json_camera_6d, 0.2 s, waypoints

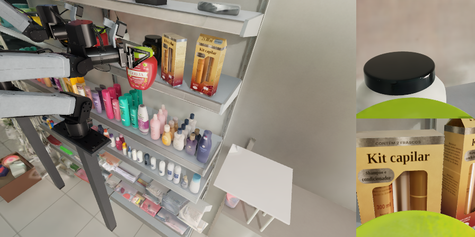R -129 -241 625, 88 -27 40, 48 55 -68, 85. L -393 -437 849, 71 -40 57, 70 47 -54, 84. Camera 600, 8 -79 -60
{"right": {"position": [-0.129, -0.241, 0.625], "rotation": [0.042, -0.790, -0.611, 0.480, 0.552, -0.681], "gripper": 0.085}, "left": {"position": [-0.393, -0.437, 0.849], "rotation": [0.052, -0.784, -0.619, 0.697, 0.472, -0.539], "gripper": 0.084}}

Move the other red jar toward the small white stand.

{"right": {"position": [-0.105, -0.224, 0.624], "rotation": [0.052, -0.798, -0.600, 0.538, 0.529, -0.657], "gripper": 0.068}, "left": {"position": [-0.373, -0.421, 0.853], "rotation": [0.096, -0.778, -0.620, 0.827, 0.409, -0.385], "gripper": 0.069}}
